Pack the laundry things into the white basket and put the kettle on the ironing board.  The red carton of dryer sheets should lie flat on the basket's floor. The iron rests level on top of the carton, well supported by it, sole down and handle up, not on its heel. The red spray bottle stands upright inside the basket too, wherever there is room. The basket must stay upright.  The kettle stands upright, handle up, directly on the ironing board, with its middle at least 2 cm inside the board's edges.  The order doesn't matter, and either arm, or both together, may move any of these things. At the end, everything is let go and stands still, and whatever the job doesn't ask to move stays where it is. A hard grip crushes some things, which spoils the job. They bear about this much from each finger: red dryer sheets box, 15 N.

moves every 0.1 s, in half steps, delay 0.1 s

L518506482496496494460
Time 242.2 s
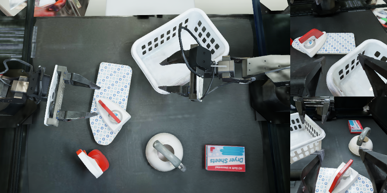C579 R471638275597523490491493401061 L510651294407537506507502600055

L537514463490494488460
L551518447486492484460
L557516437486490482471
L557518439486490480484
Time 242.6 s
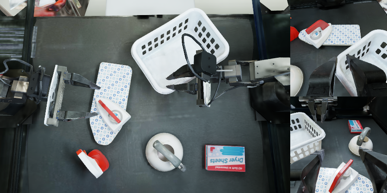C579 R471638275597523490491493401061 L517654286411545500503507600000

L559520439486490478500
L559524441486490476500
L561522439488488476500
L541514459492492484500
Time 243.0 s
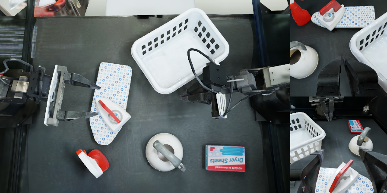C579 R471638275597523490491493401061 L528658276418557490498514599000

L541516459494492484500
L549520453492490480500
L557522441494486476500
L541518459496490482500
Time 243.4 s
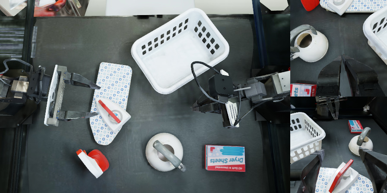C579 R471638275597523490491493401061 L536661268426565483494519598000

L539516459498490482500
L547520455498488476500
L553520445498486474500
L555516443500484474500
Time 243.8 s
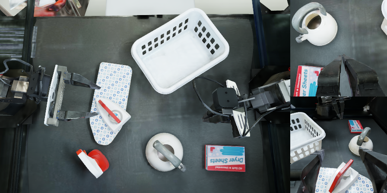C579 R471638275597523490491493401061 L546666260439576477489520597000

L551510439500484474500
L543506447502484478500
L543508447504484476500
L545512445508484472500
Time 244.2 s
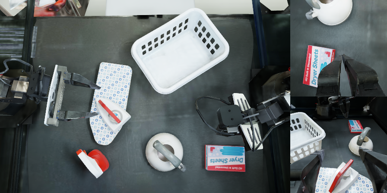C579 R471638275597523490491493401061 L554668252451583474483521596000

L537508451506486476500
L533506456508488480500
L527506462508490482500
L526506464508490484500
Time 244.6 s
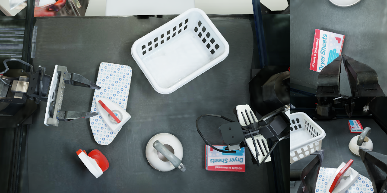C579 R471638275597523490491493401061 L563671244468591476478518596000

L520502468508492488500
L510498476504494492500
L508498480504496494500
L506498482504496494500
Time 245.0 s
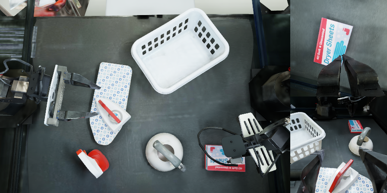C579 R471638275597523490491493401061 L566672241473594478476515596000

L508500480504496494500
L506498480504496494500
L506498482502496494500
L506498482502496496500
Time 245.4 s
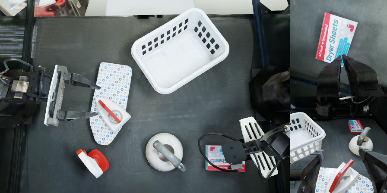C579 R471638275597523490491493401061 L568673239479596481473513595000

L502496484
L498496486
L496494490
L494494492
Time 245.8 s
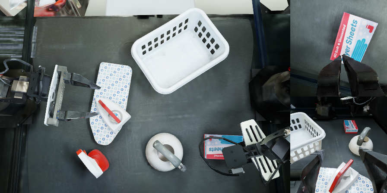C579 R471638275597523490491493401061 L569674238480596481472513595000

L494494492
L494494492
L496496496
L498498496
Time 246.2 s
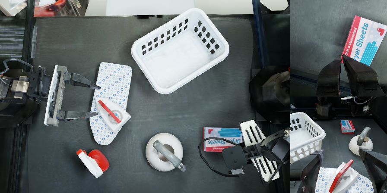C579 R471638275597523490491493401061 L568673237479596481472513595000

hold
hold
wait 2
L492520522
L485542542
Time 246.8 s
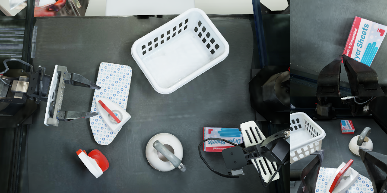C579 R471638275597523490491493401061 L568673237479596480471513595000

L485550552
L485556556
L489558554
L493552540
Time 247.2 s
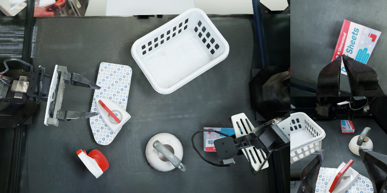C579 R471638275597523490491493401061 L564681245478595480471513595000

L502542522
L508530510
L510522510
L506516516
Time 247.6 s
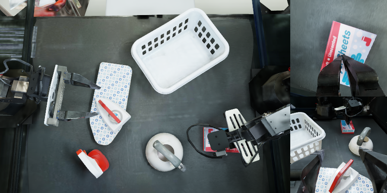C579 R471638275597523490491493401061 L563686247478595480472514595000

L504512522
L495510544
L489510564
L483510576502504496500
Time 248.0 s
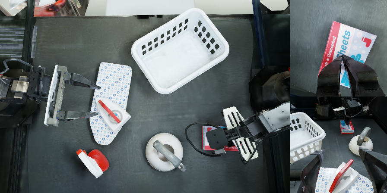C579 R471638275597523490491493401061 L561686251478595479470514594000

L485512578504504494500
L489510568502504494500
L491510562
L497506540
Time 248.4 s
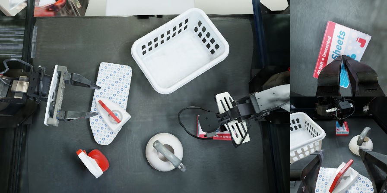C579 R471638275597523490491493401061 L557686261478596480470513595000

L504504524500504496500
L506484512
L506466510
L502438506
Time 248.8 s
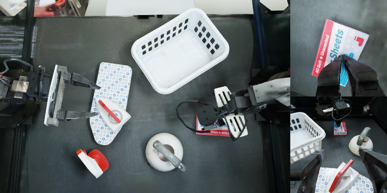C579 R471638275597523490491493401061 L558684264480596481471513595000

L500418504
L500442504
L500472504
L500492504
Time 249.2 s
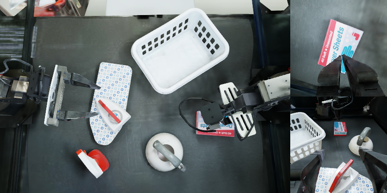C579 R471638275597523490491493401061 L558674264480596481471513595000

L500498504
L498498504
L498498504
L498498504
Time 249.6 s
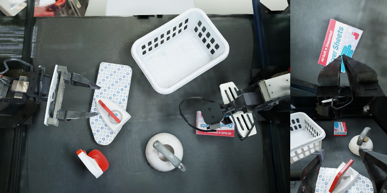C579 R471638275597523490491493401061 L558674264480596481472513595000

hold
hold
hold
hold
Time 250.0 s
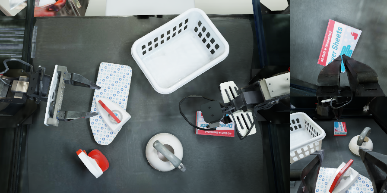C579 R471638275597523490491493401061 L557674264480596481472513595000

R512506498514504504488 L524506494504512502540
R524510496530508508488 L546512489508522506540
R534512496538512513493 L568520483512526508539
R536510497538512513500 L578526483514526508520
R536512497540514513500 L576528487514524508507
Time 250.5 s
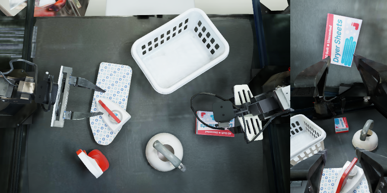C579 R476641273594532489483517403050 L567675262470595491495508600048

R536512495538514513500 L572528491514522508500
R538510497538516513500 L564526495514518506500
R538510497536516512500 L556524497514516506500
R538510497536518512500 L536518504512508502500
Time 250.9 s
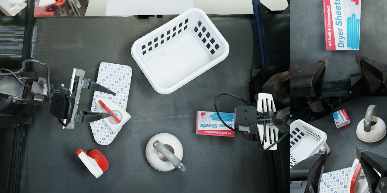C579 R483644271590543488470538412050 L576677259465594499509505599049

R536508497536518510500 L520514508510498500500
R536508497536520510500 L508512512506498500500
R536510499536520510500 L506512512
R536508497536520510500 L506512510506498498500
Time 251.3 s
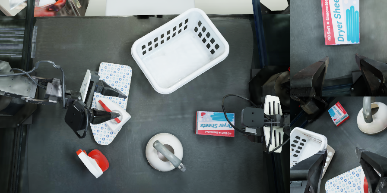C579 R488647269585551488458553426050 L577677259465594500510504599049

R536506497536522508500 L506512510506498498500
R536506499534522508500 L506510508
R536508497534522508500 L504506504
R536506497532524508500 L502504502
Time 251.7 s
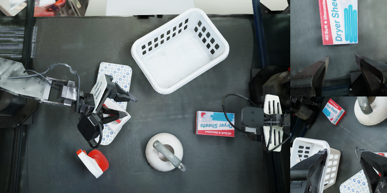C579 R493651268580559488445565448050 L578678260465594502509502600049

R538504499532524508500
R536506499528524510500
R536504497528524508500
R536504497528524508500
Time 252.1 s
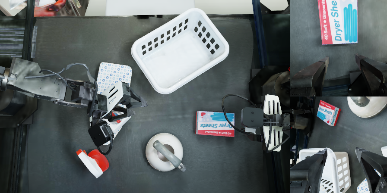C579 R499654267573567489432570477050 L578679260465594502509501600049

R536502495528524508500
R536504497530526508500
R536502495530528506500
R534502494528528506500
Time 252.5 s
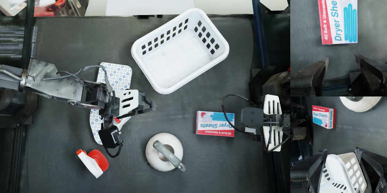C579 R505658266567573490427568504050 L578679260465594502509501600049

R534502494526528506500
R536500493526530506500
R536500495526530506500
R536500495526530506500
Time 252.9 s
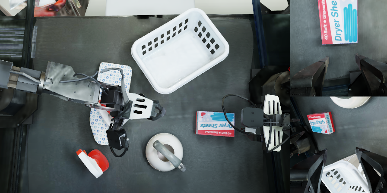C579 R510661265561579491427561532050 L578679260465594502509501600049

R534498494526528506500
R534498494526530506500
R536496493526532506500
R534498492524532506500
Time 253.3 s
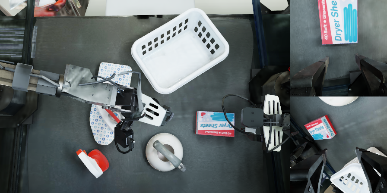C579 R515665266555583494433549556050 L578679260465594502509501600049

R534496490524532506500
R534498490524532506500
R534498490524532506500
R534496488524534504500
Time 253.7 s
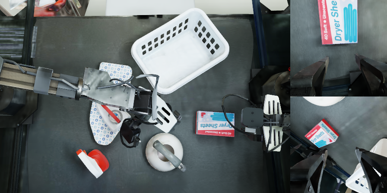C579 R521668267549587497445534576050 L578679260465594502509501600049

R534496486522536504500
R532498484522536506500
R532498486522534506500
R532498484522534506500
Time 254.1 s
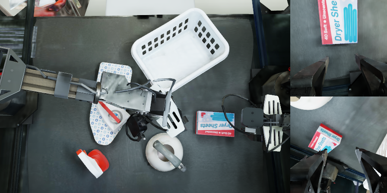C579 R526671267544590499462519591050 L578679260465594502509501600049

R532498486522536506500
R530498486522536506500
R528500486520536506500
R518490488512524502500
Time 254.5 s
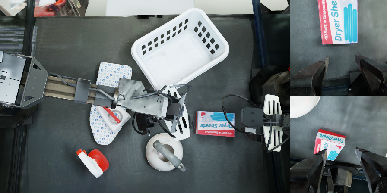C579 R530675268539592502481506598050 L578679260465594502509501600049

R512492488510520504500
R510494488512522504500
R510494488512522504500
R508484488506514500500
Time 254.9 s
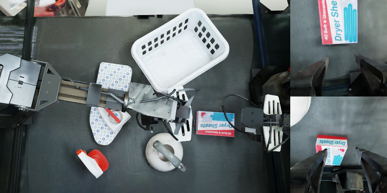C579 R532678268536593505494497600050 L578679260465594502509501600049

R504484488506512502500
R502486490506514502500
R502490492508516504500
R502490490508518504500
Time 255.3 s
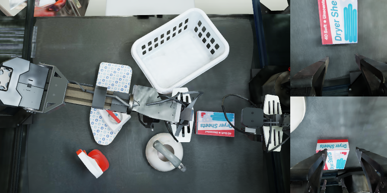C579 R533680268533594506502493600050 L578679260465594502509501600049

R500488488506514502500
R500478490502508500500
R502474490
R502474490
